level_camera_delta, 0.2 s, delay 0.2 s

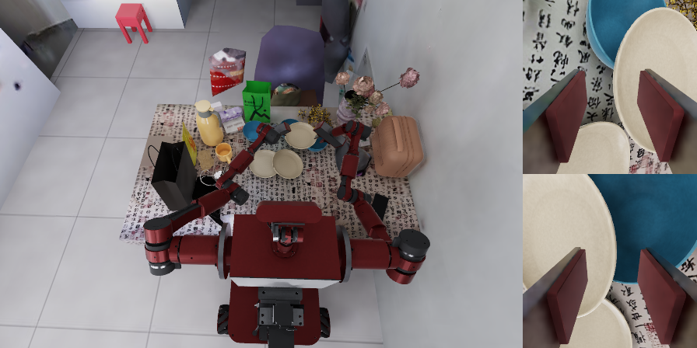R 303 1244 857, -32 88 37, 79 46 -41, 33. L 92 1240 884, 38 81 45, 86 -48 14, 34. Camera 1375, -1 89 46, 100 2 0

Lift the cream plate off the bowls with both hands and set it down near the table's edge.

R500500500500500500501 L506504500497497496501
